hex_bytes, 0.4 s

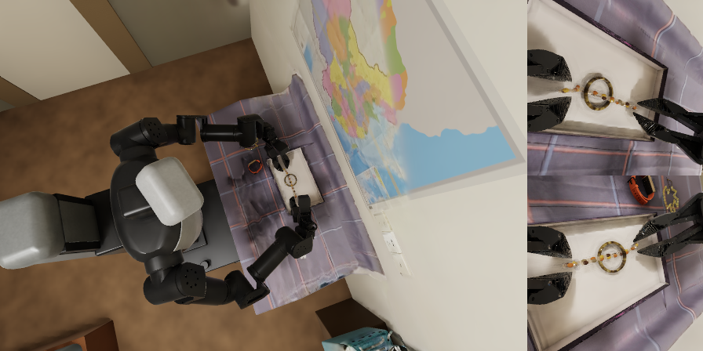R 158 1279 173, -6 77 63, 100 0 9, 20. L 101 1279 323, 38 77 -52, -80 0 -59, 21. Camera 1309, 0 98 22, 100 0 0

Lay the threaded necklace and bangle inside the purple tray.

80080B8058058127FAB247FB7FB809803801815B29
